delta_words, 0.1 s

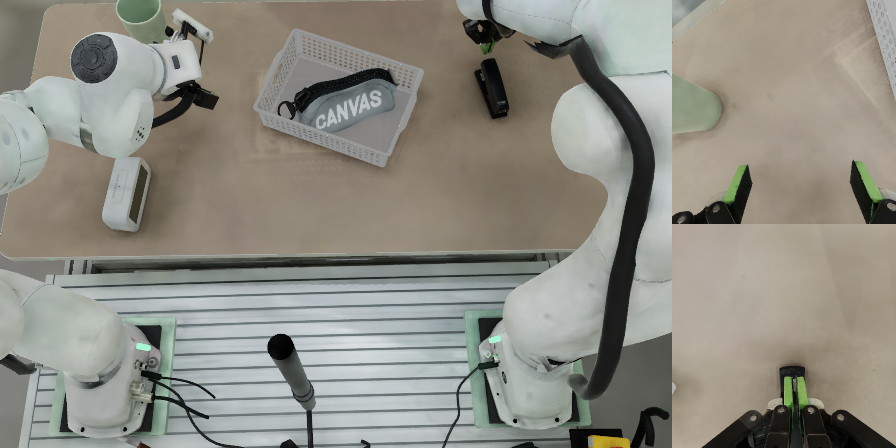R 313 1016 776, 0 100 0, 98 0 22, 2. L -279 987 656, 16 88 45, 86 10 -49, 82. Camera 1085, 0 94 35, 100 0 0

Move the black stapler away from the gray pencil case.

R right 3 up 22 near 12 open 41
